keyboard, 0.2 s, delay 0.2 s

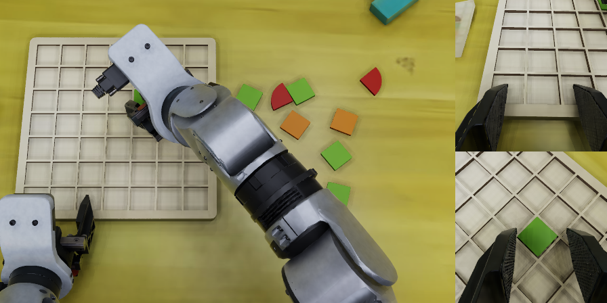R -91 677 283, -45 75 48, 73 -1 69, 39. L -181 689 165, 0 55 84, 100 -1 0, 53. Camera 705, 0 95 31, 100 0 0

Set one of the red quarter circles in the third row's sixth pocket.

R> d25 r4 i1 e7 j1 x8 L> w1 x1
